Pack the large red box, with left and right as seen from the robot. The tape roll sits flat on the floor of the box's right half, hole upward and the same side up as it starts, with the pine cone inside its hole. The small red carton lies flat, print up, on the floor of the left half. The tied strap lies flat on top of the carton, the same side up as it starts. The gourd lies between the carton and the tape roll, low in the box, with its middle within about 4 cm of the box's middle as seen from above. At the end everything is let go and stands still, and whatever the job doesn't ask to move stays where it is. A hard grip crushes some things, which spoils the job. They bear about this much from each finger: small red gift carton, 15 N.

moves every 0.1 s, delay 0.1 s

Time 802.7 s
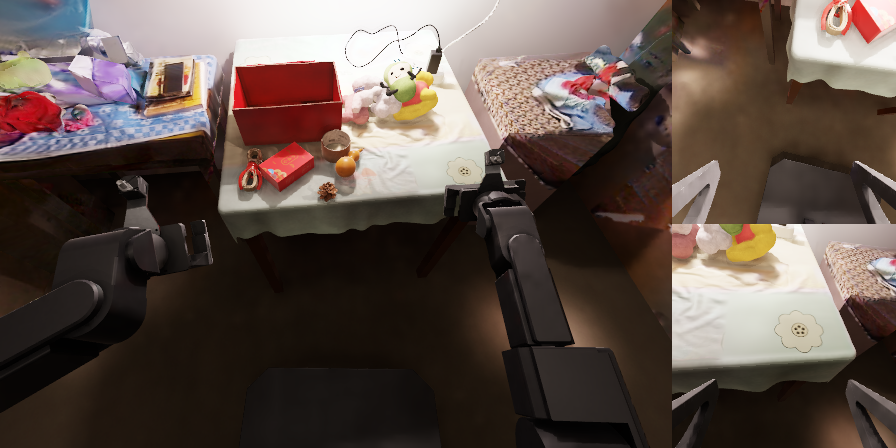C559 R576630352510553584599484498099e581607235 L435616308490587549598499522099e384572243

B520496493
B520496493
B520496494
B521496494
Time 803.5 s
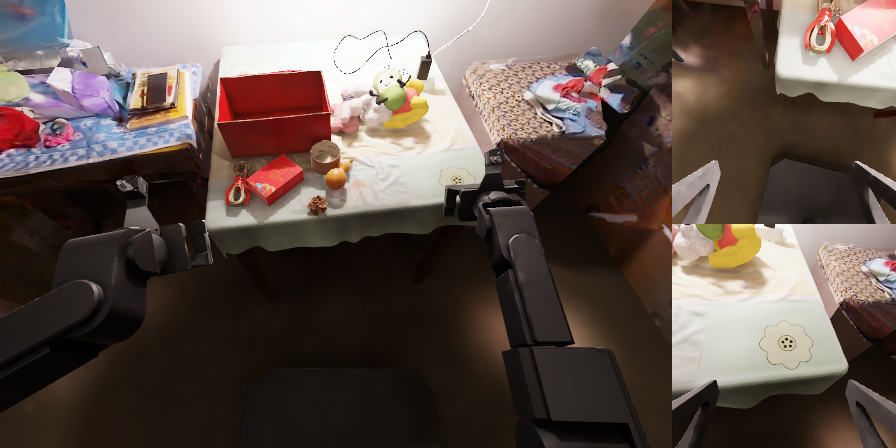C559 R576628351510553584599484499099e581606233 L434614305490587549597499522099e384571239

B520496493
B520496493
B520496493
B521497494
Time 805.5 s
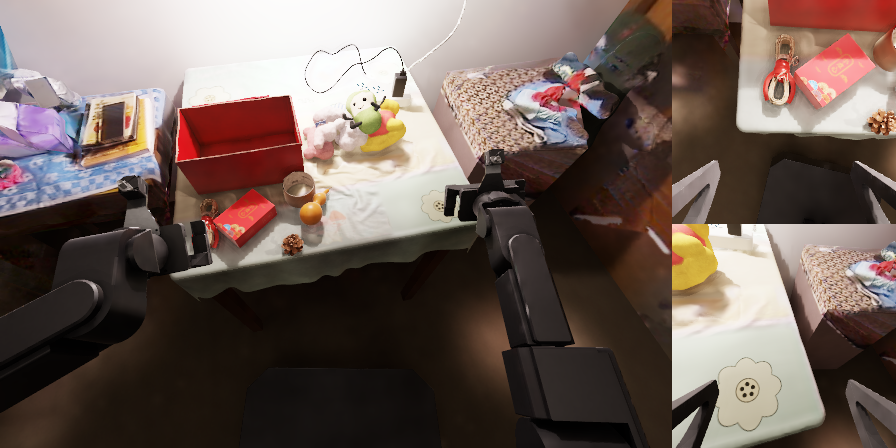C560 R576629349510553584599484498099e581607232 L434615305490587549598499522099e383572239

B521497493
B520497494
B520496494
B520496494
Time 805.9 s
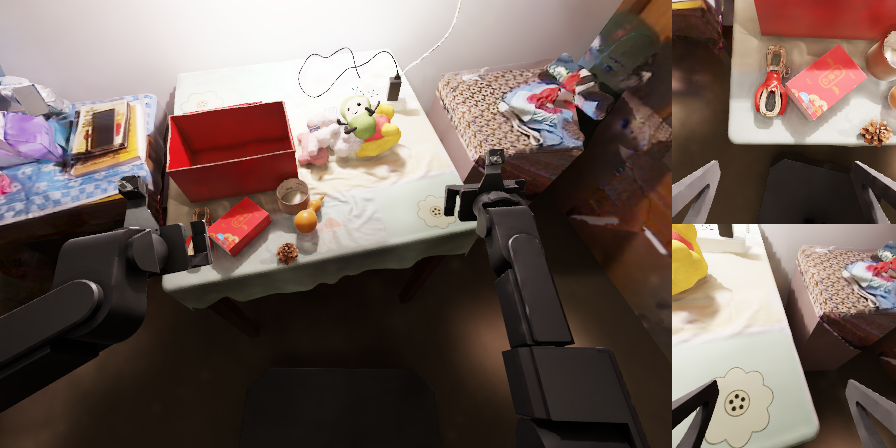C560 R575630350509553584599484499099e581608232 L434616304490587549597499523099e383572238

B520496494
B521497494
B521497493
B521497493
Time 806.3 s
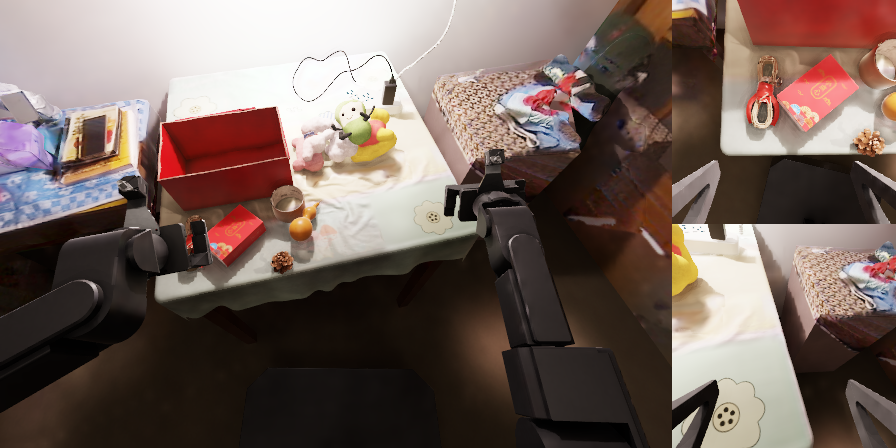C559 R575629351510553584599484498099e579606233 L433615306490587549598499522099e382571241

B521497493
B521496494
B521496494
B521496494
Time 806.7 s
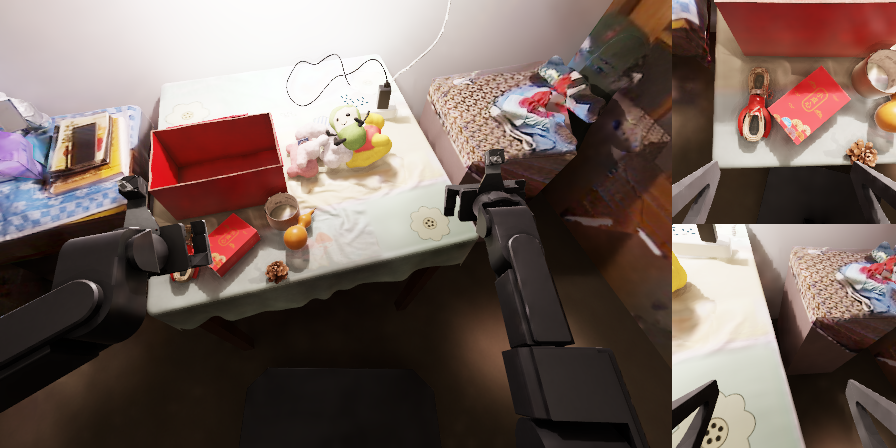C560 R578630348510553584599484498099e582608230 L436617303490587549598499521099e385573238

B521497494
B520497493
B520497493
B520497494
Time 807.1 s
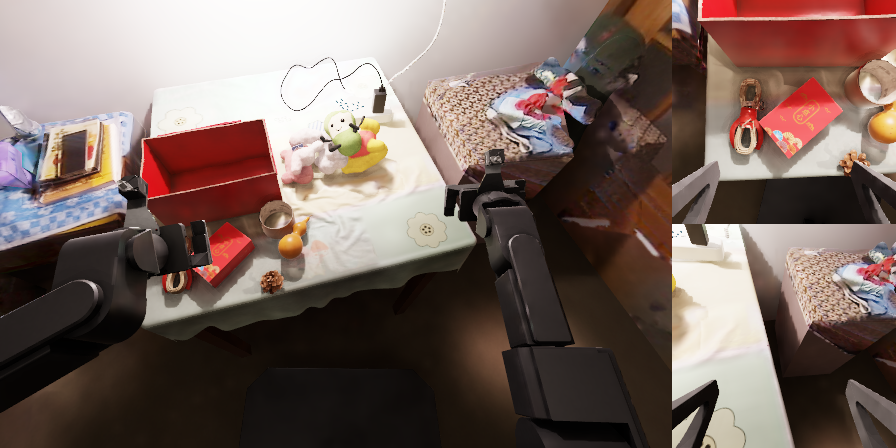C560 R576629350510553584599484498099e581607233 L434615305490587549598499522099e383572240

B521497494
B521497494
B521496494
B521496494
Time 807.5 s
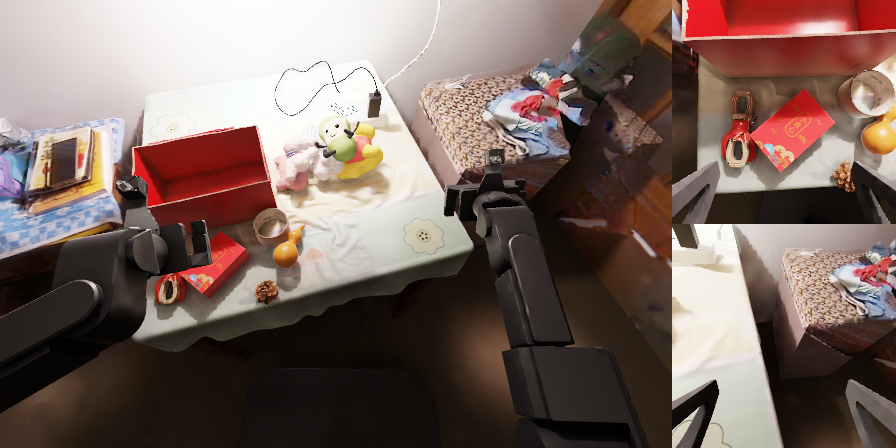C560 R574627351509553584599484499099e580605233 L433613305490587549597499523099e383570239

B521496493
B516497495
B511498497
B506499499
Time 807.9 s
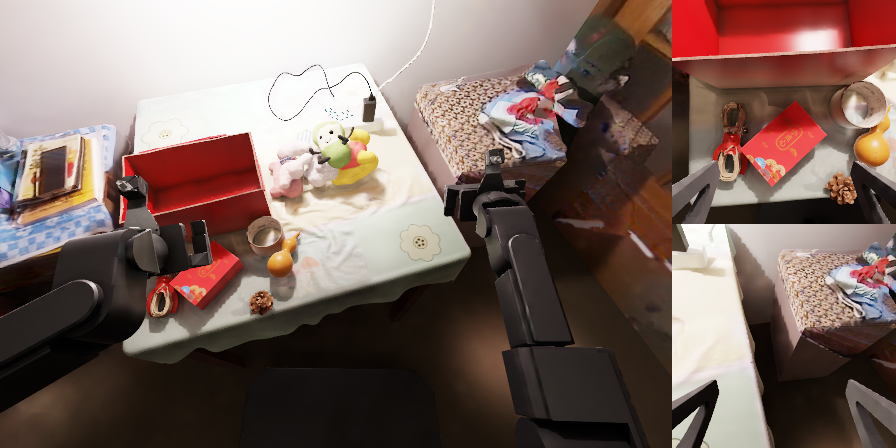C560 R575631348510553584599484498099e580608230 L434617303490587549598499522099e383573237

hold
hold
hold
L500501500499502500500
L499503499499503500500
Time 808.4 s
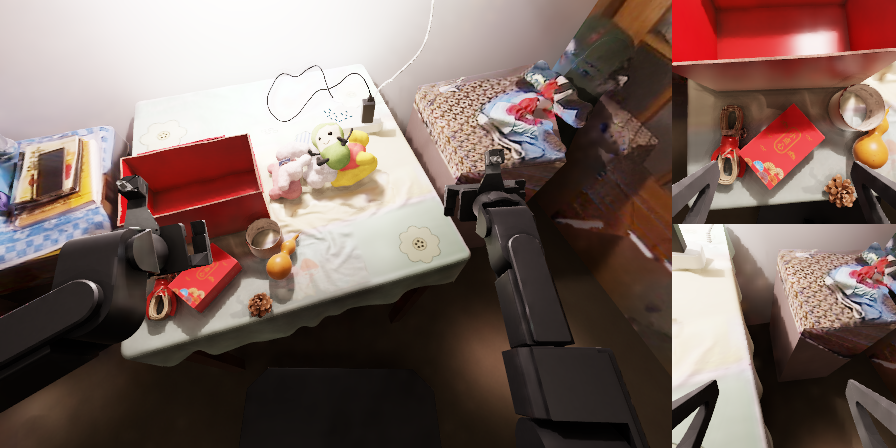C560 R580629353509553584599484499099e585607236 L439616307490587549598499522099e388572241

L497507498498507501500
L495511498497510501500
L491519495495514502500
L489523495495517503500
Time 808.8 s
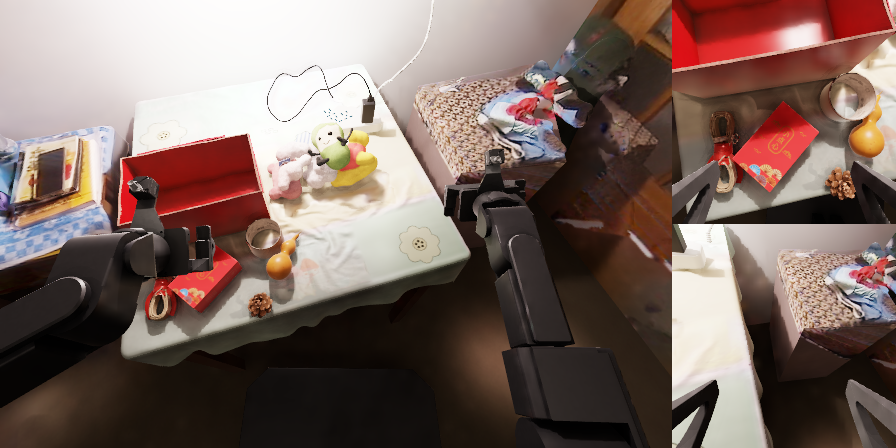C560 R580629353509553584599484499099e585607236 L441618308499587549600498506099e386569240

L485525494494519504500
L486527494493520503500
L485528495494520504500
L486529495493520504500
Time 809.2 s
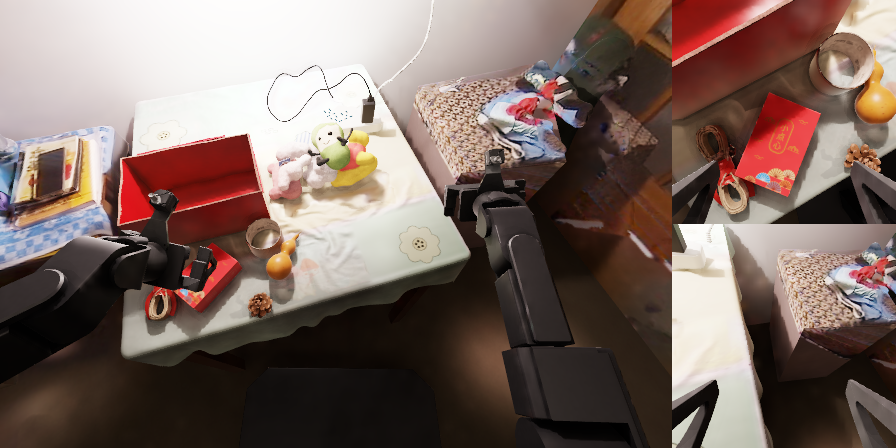C560 R580629353509553584599484499099e585607236 L440625307510590543597500478099e381561237

L487525497494517503500
L486519502496514503500
L488516501496511503500
L490513502498508502500
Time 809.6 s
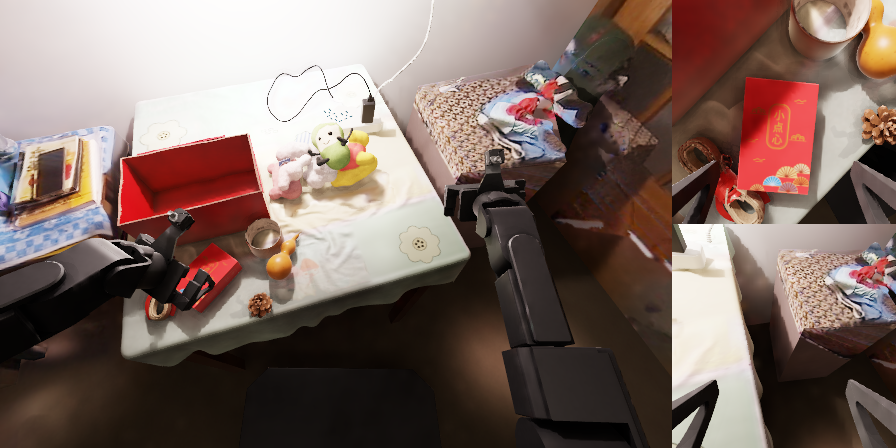C560 R580629353509553584599484499099e585607236 L438634304519593532587499450099e379556240

L492507502499504501500
L492504502
L495501502500501502500
L496501502
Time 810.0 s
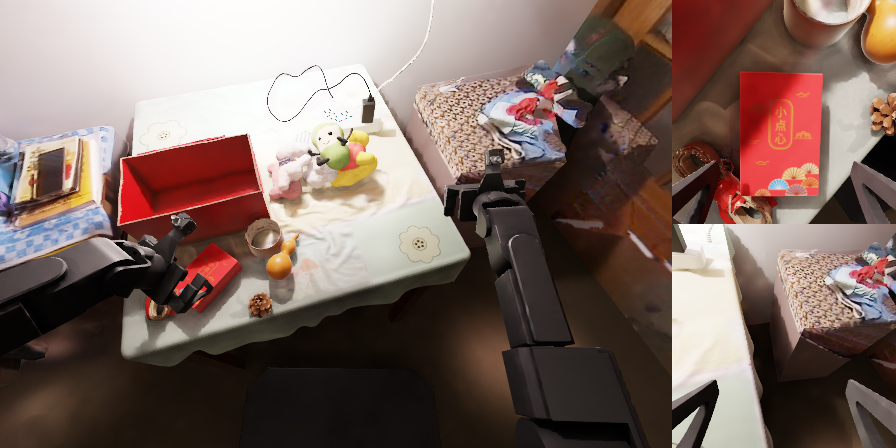C560 R580629353509553584599484499099e585607236 L437638304521594528583498444099e379556241

L496501502
L496501502
L498500501
hold
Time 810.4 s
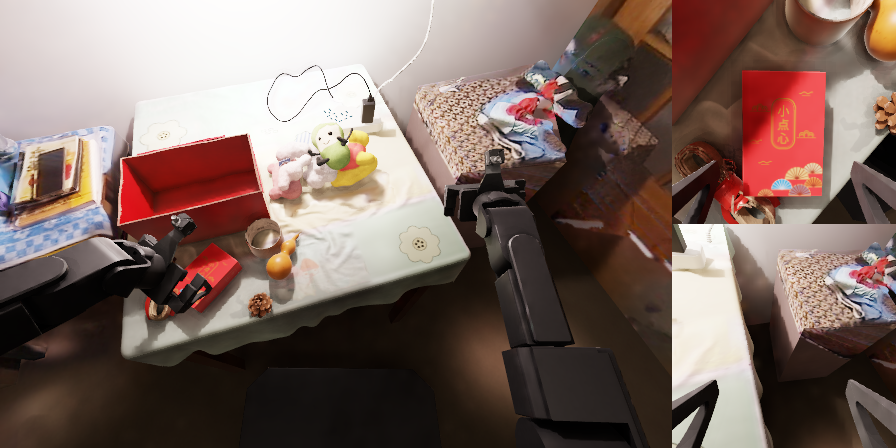C560 R580629353509553584599484499099e585607236 L436638304520594528582499443099e379556241

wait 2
L501501502
L502503504
L505504506
L506504505
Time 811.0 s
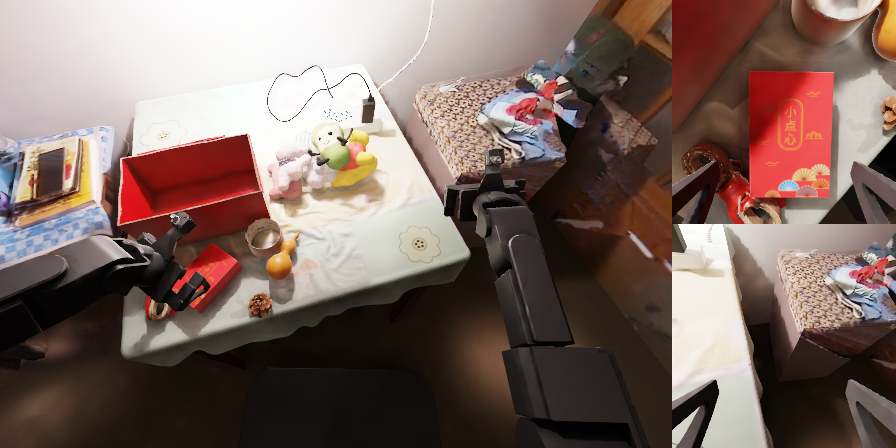C560 R580629353509553584599484499099e585607236 L435639305519594528582500443099e379556242

L510504504
L510506502
L509507502
L509508502
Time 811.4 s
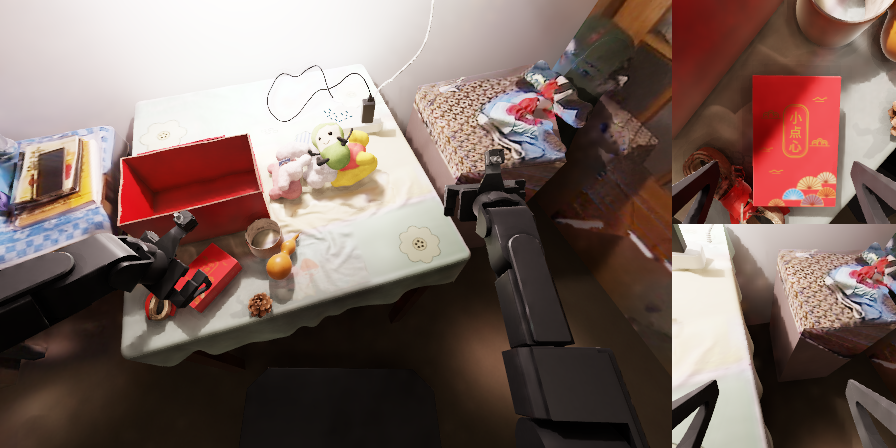C560 R580629353509553584599484499099e585607236 L435640306518594528582501443099e380557243

L509508503
L509508503
L509508503
L509508502
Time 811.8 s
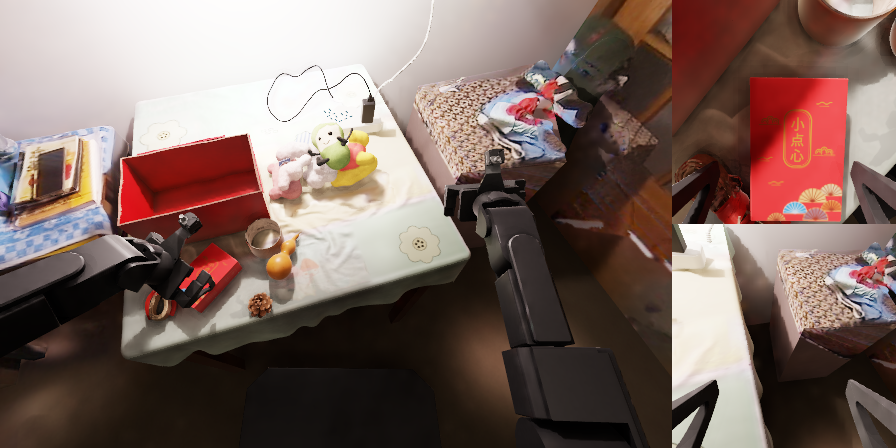C560 R580629353509553584599484499099e585607236 L435643307518594528582501443099e381559244

L509506502
L508506501
L508507501
L508509500
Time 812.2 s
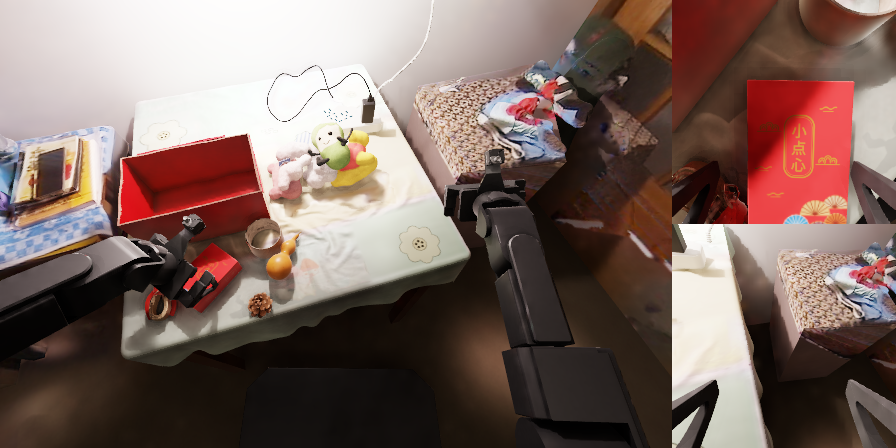C560 R580629353509553584599484499099e585607236 L436646308518594528582501443099e382561244

L508509500
L508509500
L508508499
L507508499
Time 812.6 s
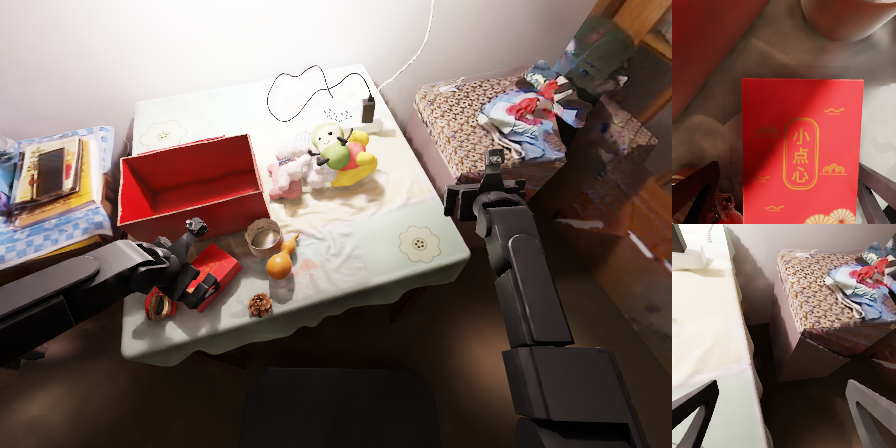C560 R580629353509553584599484499099e585607236 L436649308518594528582501443099e383563245

L508506499
L508504499
L509501499
L508501499
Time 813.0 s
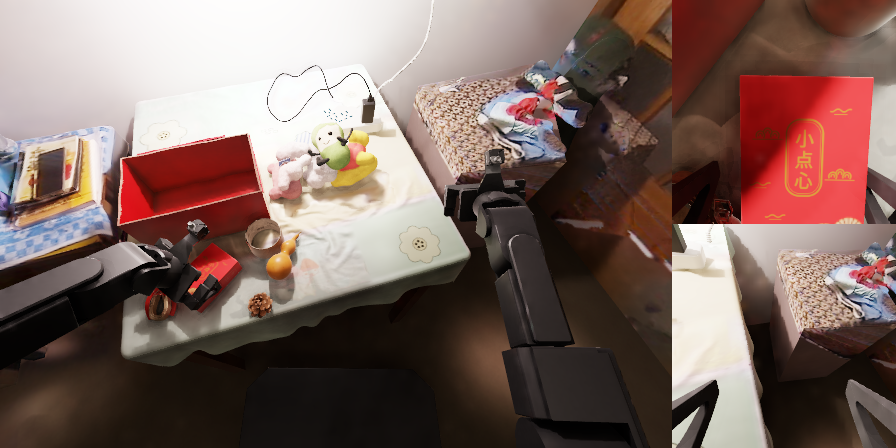C560 R580629353509553584599484499099e585607236 L436650308518594528582501443099e384564245

L509501499
L507500499
L504500499
hold
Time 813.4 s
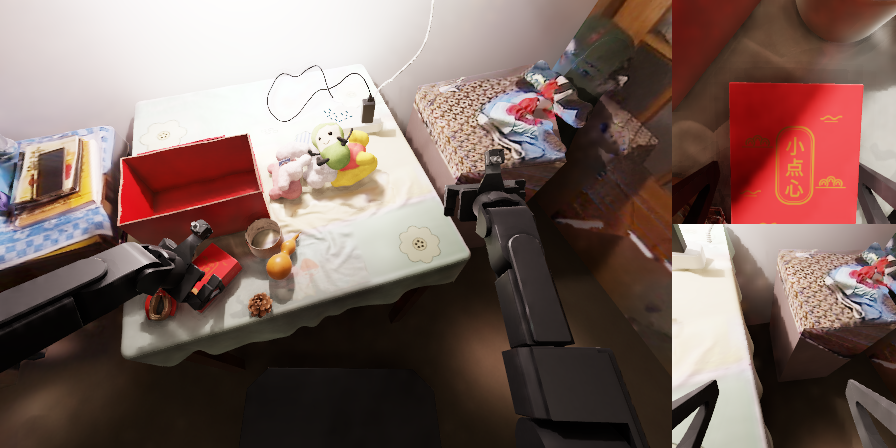C560 R580629353509553584599484499099e585607236 L438651308519594528582500443099e384565245

hold
L501500499500501500495
L501499500500501500495
L500499499500500500495
L500499500500500500495
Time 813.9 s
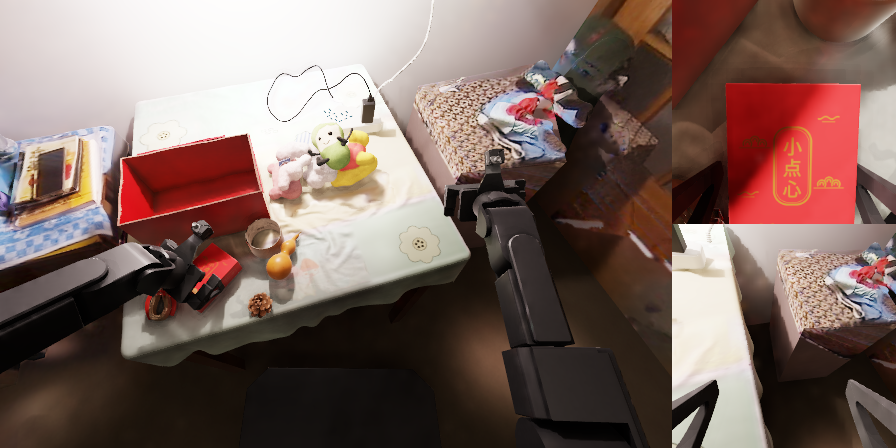C560 R580629353509553584599484499099e585607236 L438651308519594528582500443094e384565245

L500499500500501499495
L500499500500500499495
L498499500500499500495
L498499500500500501495
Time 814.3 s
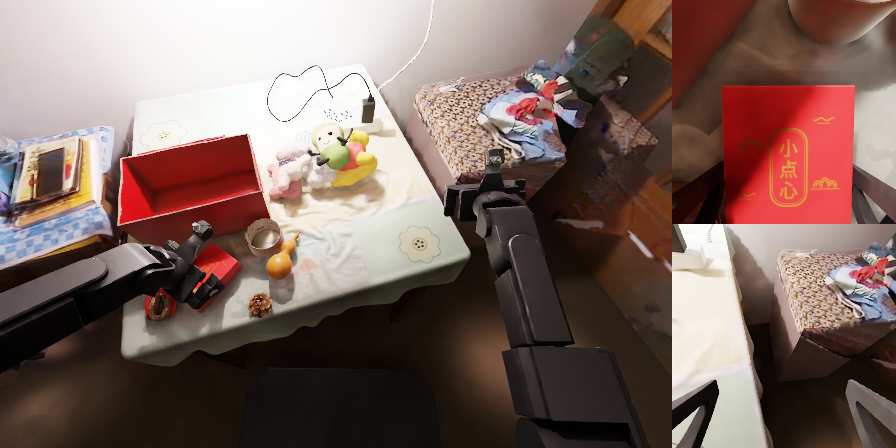C560 R580629353509553584599484499099e585607236 L439651308520594528581500442087e384565245

L499499500500500500495
L499499500500500500495
L499499500500500500495
L499499500500500500495
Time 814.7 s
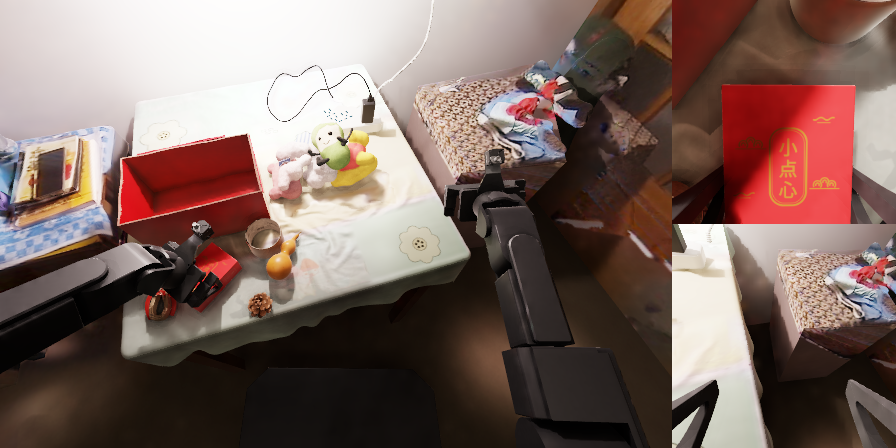C560 R580629353509553584599484499099e585607236 L438651308520594528582500442077e384565245

hold
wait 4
L499494500
L498488500
L501475499
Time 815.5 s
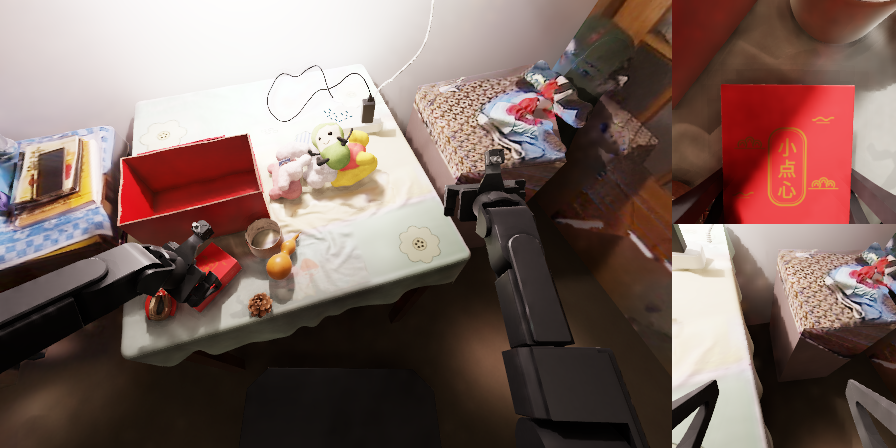C560 R580629353509553584599484499099e585607236 L438650308520594528582500442075e384564245

L501464499
L502448501
L505440500
L506434502503501499500
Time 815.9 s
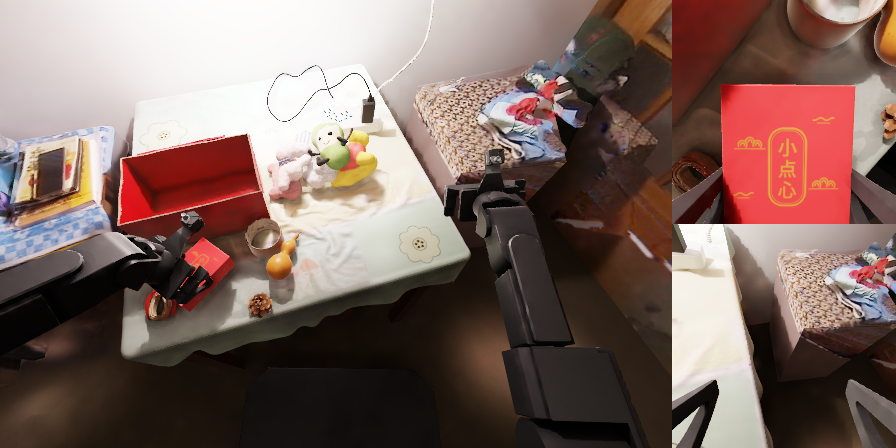C560 R580629353509553584599484499099e585607236 L437638306519595525582499443075e380558244

L506432505503501499500
L501444514504496499500
L494457523504490499500
L488476530502484499500
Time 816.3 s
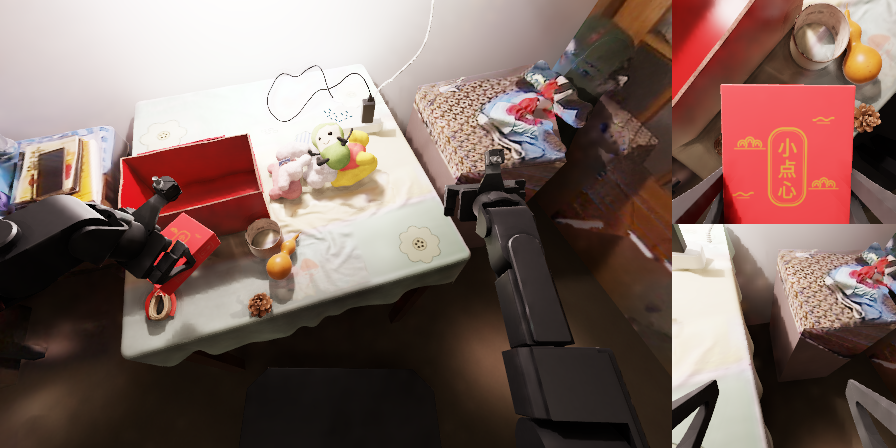C560 R580629353509553584599484499099e585607236 L436618308517595527586499448075e376549243

L482485538503481499500
L482492542502478498500
L482496543502477499500
L483496544502477499500
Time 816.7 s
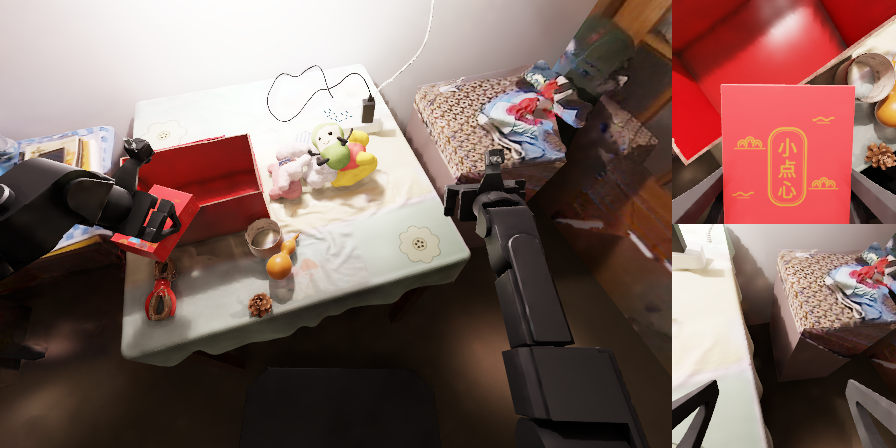C560 R580629353509553584599484499099e585607236 L428614321507595531597501475075e378552246

L480496544502477499500
L479495545502478499500
L478496543502478500500
L482499539502480500500
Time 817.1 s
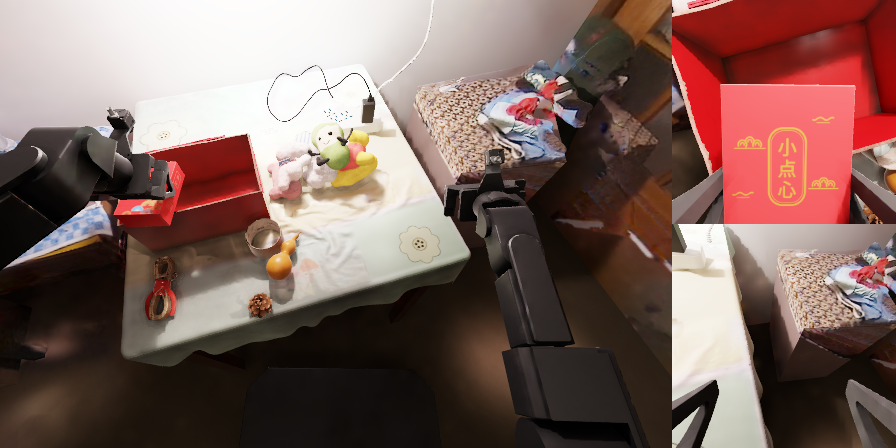C560 R580629353509553584599484499099e585607236 L420614335499595532600500504075e383558254

L486504534501483499500
L491518523501488499500
L494530515501493500500
L498533505499497500500
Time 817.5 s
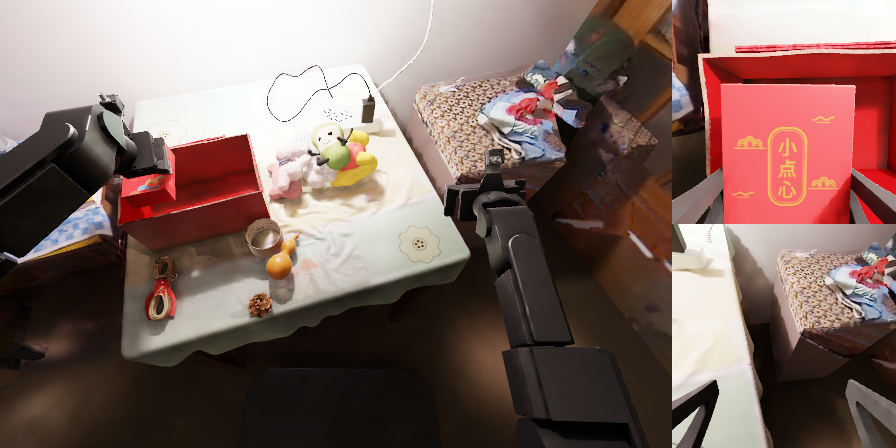C560 R580629353509553584599484499099e585607236 L413618349490594533596500529075e390564263

L500532500
L501523497
L502515497
L504506499
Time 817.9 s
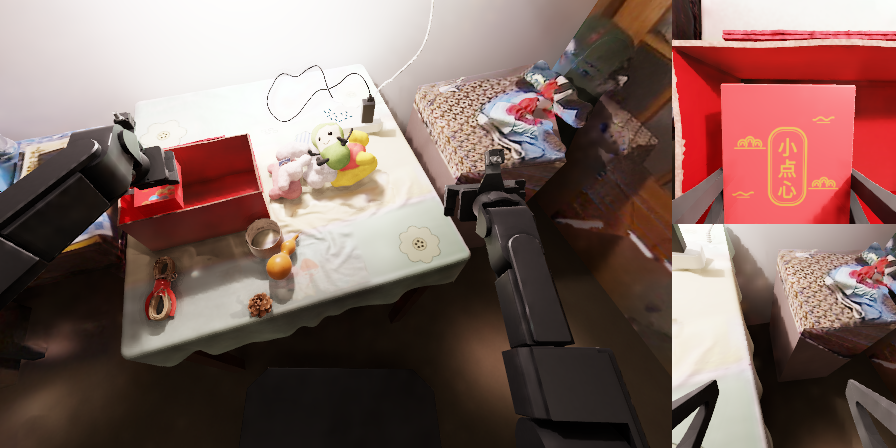C560 R580629353509553584599484499099e585607236 L412628350489594532595501531075e393568264

L504503499
L505502499
L505502499
L505502499
L505502499
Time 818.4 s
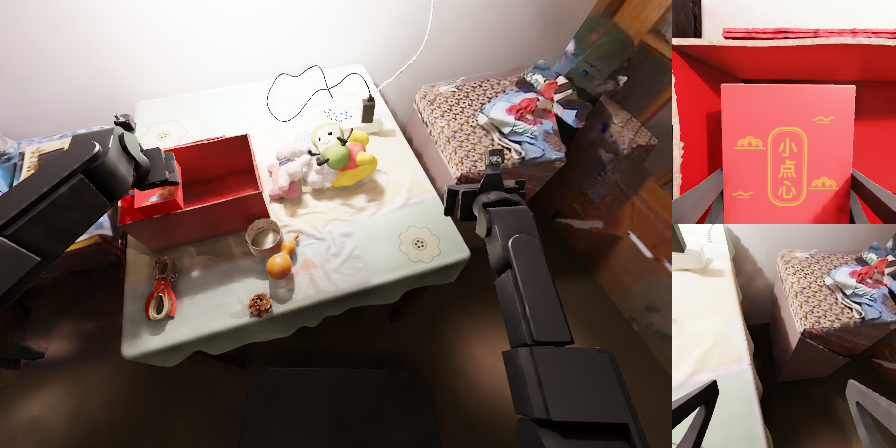C560 R580629353509553584599484499099e585607236 L412628350489594532595501531075e394568264

L504501499
L502499500
L501498501
L501498501
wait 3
L501505501
L502512502500499500500
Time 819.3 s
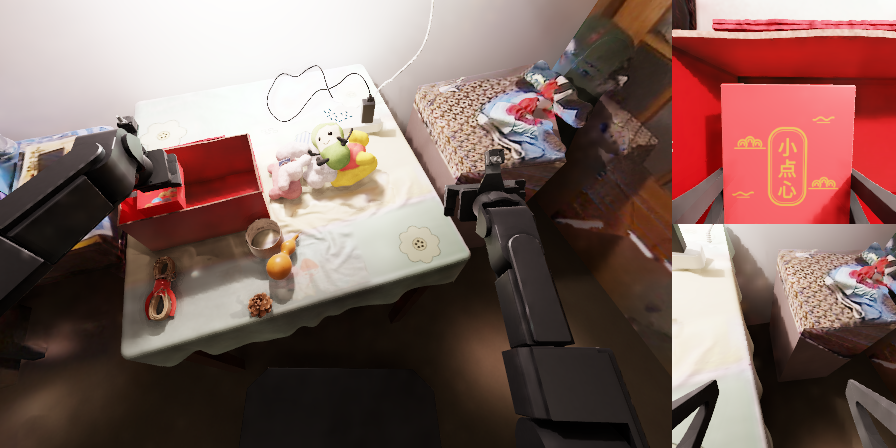C560 R580629353509553584599484499099e585607236 L413629350490594532595500530075e394569264

L501520500
L500524498
L496525496499498500500
L496525496
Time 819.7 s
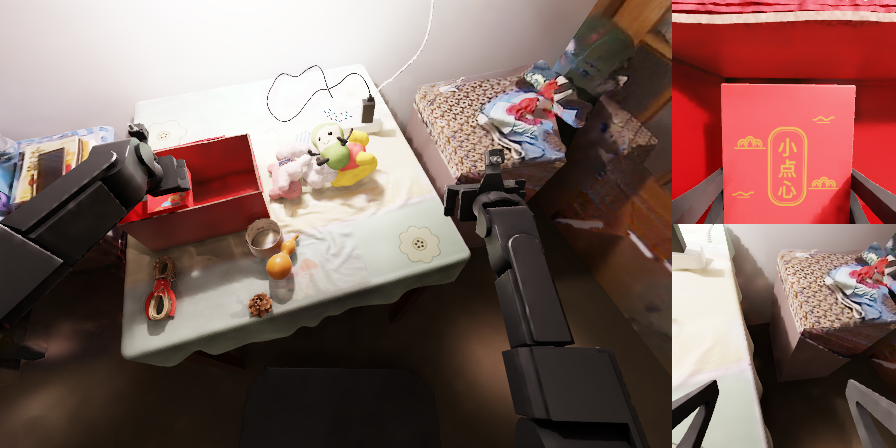C560 R580629353509553584599484499099e585607236 L414636351490594534595499531075e397572265

L497516496
L498514497
L497513499
L498515497
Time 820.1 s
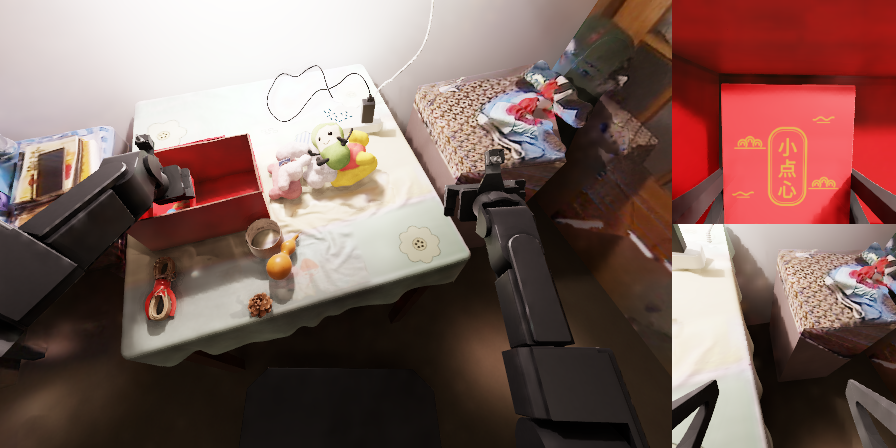C560 R580629353509553584599484499099e585607236 L414642351489593534595500531075e399574265

L499510497
L498508497
L499508498
L499510497
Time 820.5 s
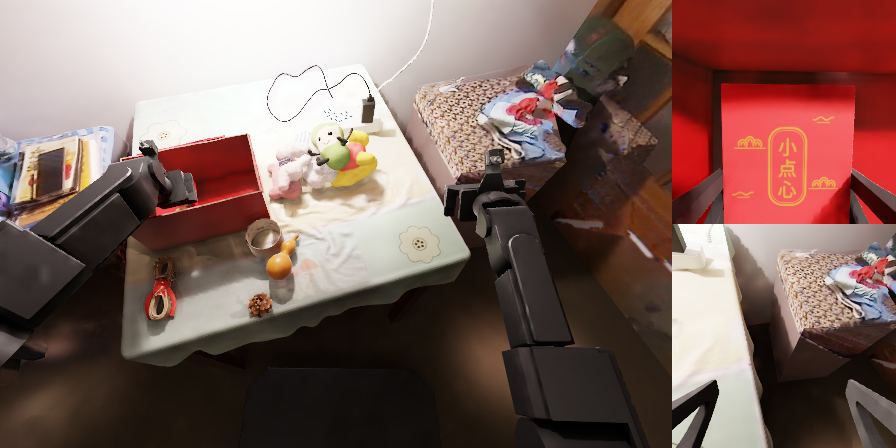C560 R580629353509553584599484499099e585607236 L414645351489593534595500531075e400575265

L499510497
L499510497
L498508497
L499505497
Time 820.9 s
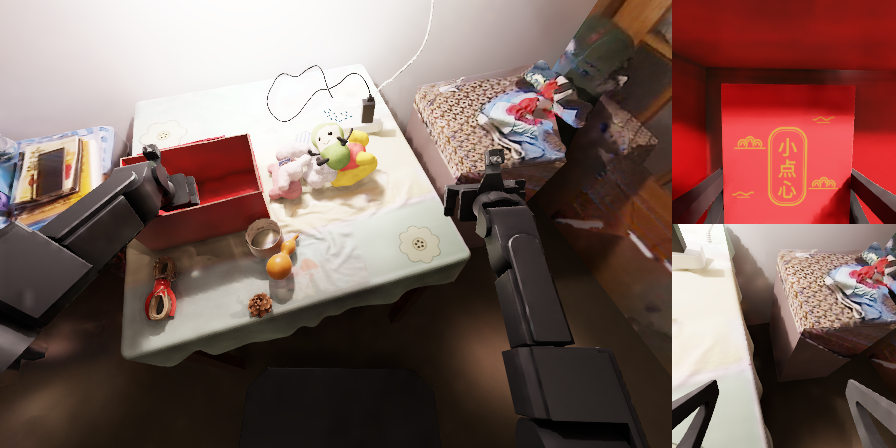C560 R580629353509553584599484499099e585607236 L414648351489594534595500531075e401576266

L499503497
L499502498
L499502498
L499501498
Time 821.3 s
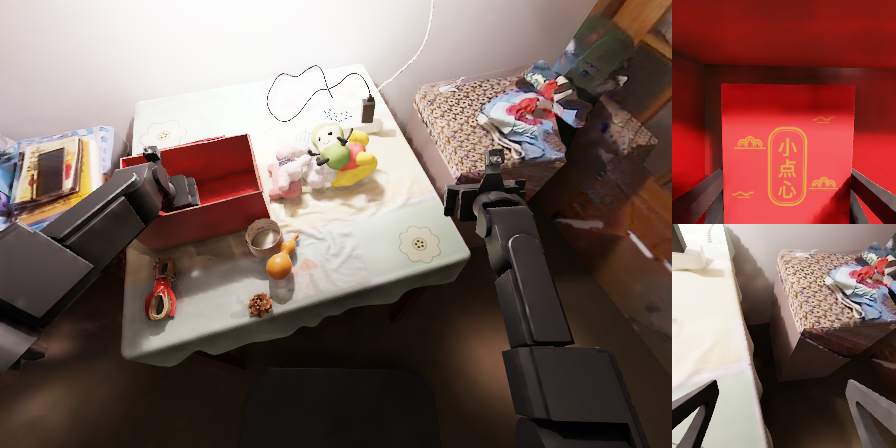C560 R580629353509553584599484499099e585607236 L413649351489594533595500532075e402577266

hold
hold
hold
hold
L500499500500500500518
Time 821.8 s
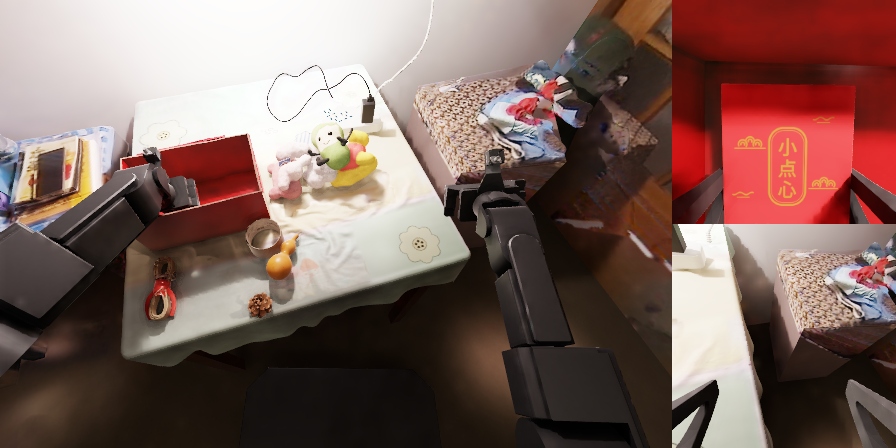C560 R580629353509553584599484499099e585607236 L413649350489594533595500532075e402577266

L500499500500500500518
L500499500500500500511
hold
hold
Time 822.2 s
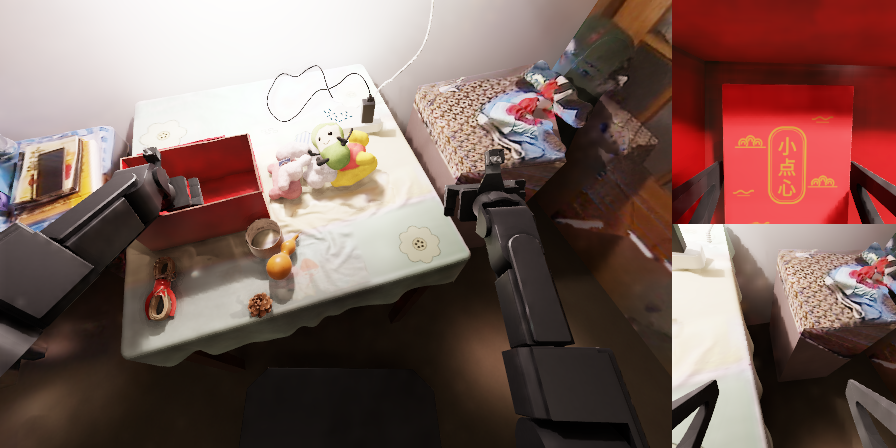C560 R580629353509553584599484499099e585607236 L413649350489594533595500532092e402577266

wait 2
L496493501
L493487501
L492477501
L493467503
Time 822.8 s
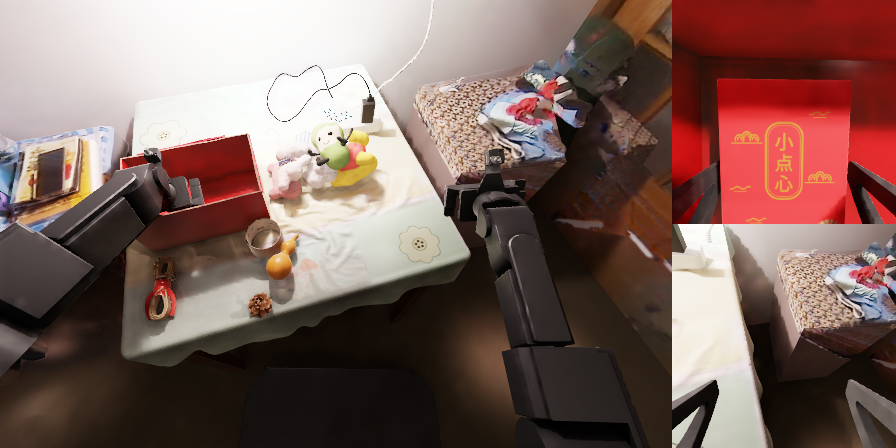C560 R580629353509553584599484499099e585607236 L414649349490595531595499532092e401576265

L492463505
L494463505
L497461506
L497457508503501502500
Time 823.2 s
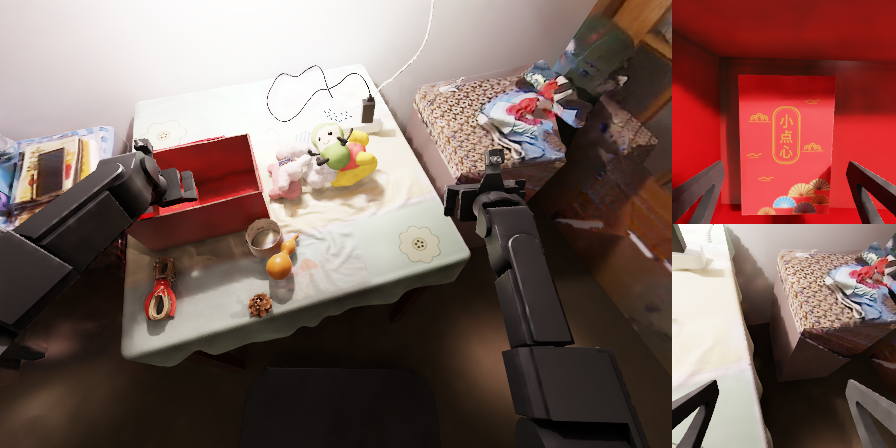C560 R580629353509553584599484499099e585607236 L414640347491595529595499532092e397573264

L498448504504501502500
L499441498504502502500
L499448481505505503500
L499456469507507503500
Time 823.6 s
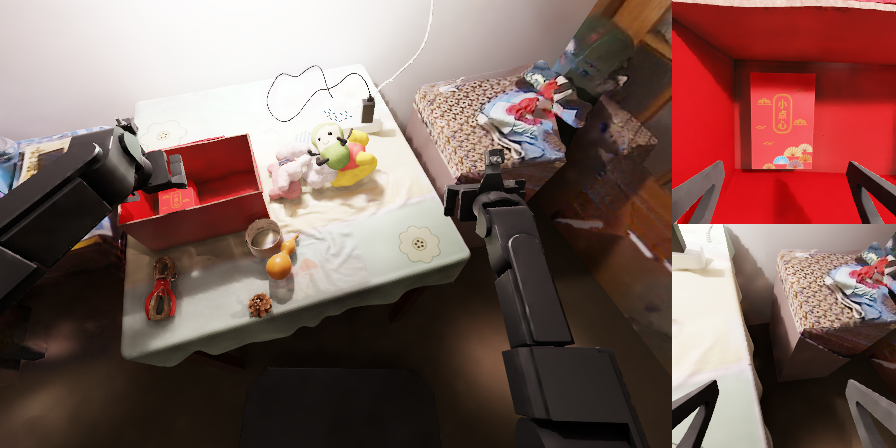C560 R580629353509553584599484499099e585607236 L415624345492595530595498532092e392567261

L501475449505509502500
L503490438503510502500
L504493434503510502500
L504491434504510502500
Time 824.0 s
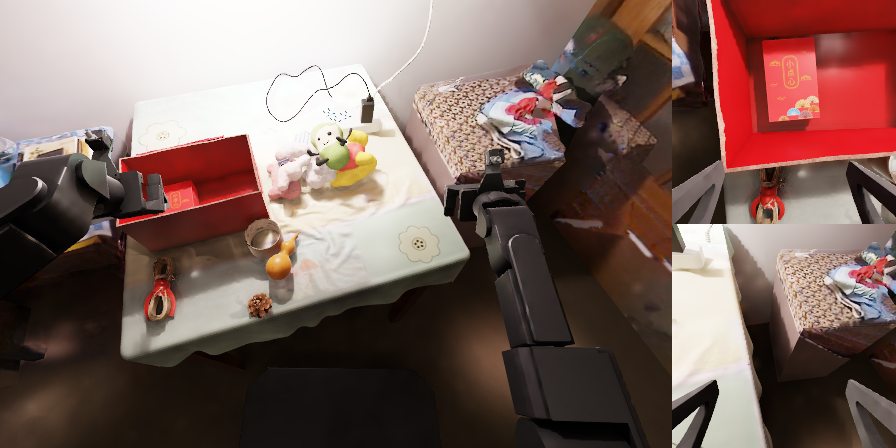C560 R580629353509553584599484499099e585607236 L415618325493593536598499522092e382561245

L504500440503509501500
L504510447502508501500
L503525465501505501500
L501535477500504501500
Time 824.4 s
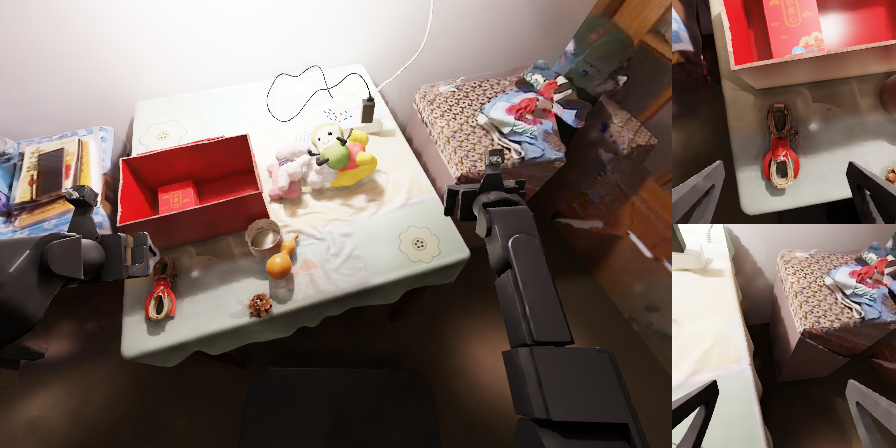C560 R580629353509553584599484499099e585607236 L417622303496591541599499512092e377553228

L498533493
L496534493
L498522498
L496511500
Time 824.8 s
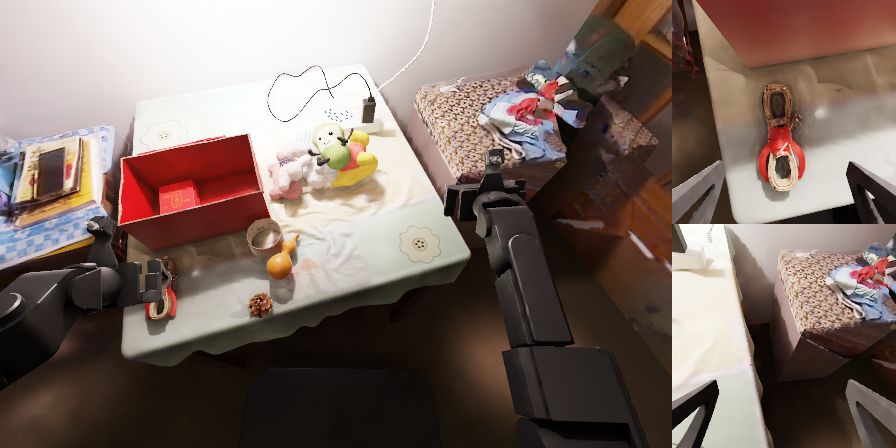C560 R580629353509553584599484499099e585607236 L417633300497591542600498509092e378557225

L497503502
L499500502
L499499502
L500499502
